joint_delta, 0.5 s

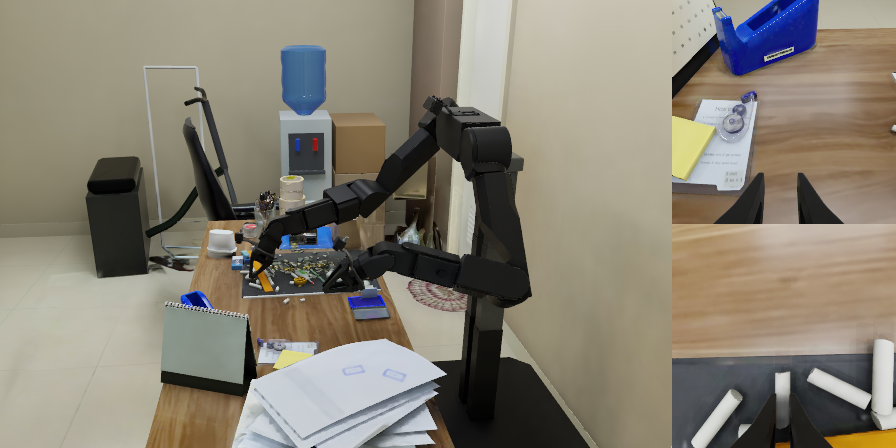R joints -49 -9 28 -33 -31 -22 48, 645 -5 27, 48 16 -86, 0 -98 -19, 7. L joints -2 -34 -6 110 32 14 -42, 434 326 135, 86 -3 -50, -3 -100 1, 19. Camera 533 1733 824, -8 -94 -34, -100 9 0

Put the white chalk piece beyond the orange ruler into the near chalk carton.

R495515513436513477540494 L500500500500500500500501
